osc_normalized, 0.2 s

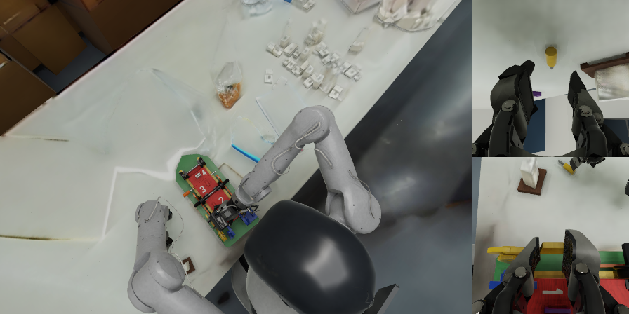R 305 75 147, 13 86 -49, 99 -15 1, 24. L 402 292 53, -29 40 -87, -81 -59 0, 33. Camera 209 44 1186, 20 -22 -95, -74 -68 0

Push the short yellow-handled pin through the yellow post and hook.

[-0.002, 0.001, 0.000, 0.000, 0.000, 0.000, 0.70, -0.003, 0.008, -0.005, 0.000, 0.000, 0.000, 0.44]
